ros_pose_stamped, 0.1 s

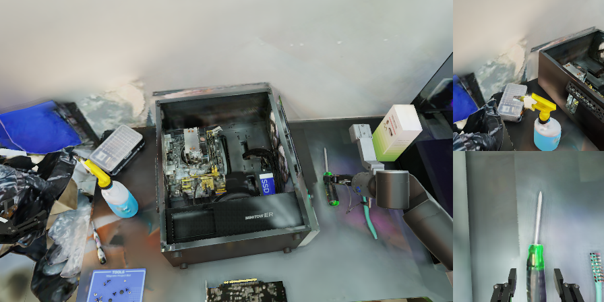R 492 -308 78, 48 5 -87, -5 -100 -9, 46. L 366 418 295, 75 -33 -58, -41 -91 -2, 70. Camera 138 32 878, 50 -3 -86, -6 -100 0
right_pose: {position: {x: 0.4916, y: -0.3082, z: 0.0778}, orientation: {x: -0.968, y: 0.034, z: -0.247, w: 0.036}}
right_gripper: {position: 0.0462}
left_pose: {position: {x: 0.3658, y: 0.4184, z: 0.2950}, orientation: {x: 0.867, y: -0.191, z: 0.452, w: 0.089}}
left_gripper: {position: 0.0704}

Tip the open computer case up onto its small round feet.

right_pose: {position: {x: 0.5005, y: -0.3044, z: 0.1268}, orientation: {x: -0.954, y: 0.070, z: -0.286, w: 0.063}}
right_gripper: {position: 0.0378}
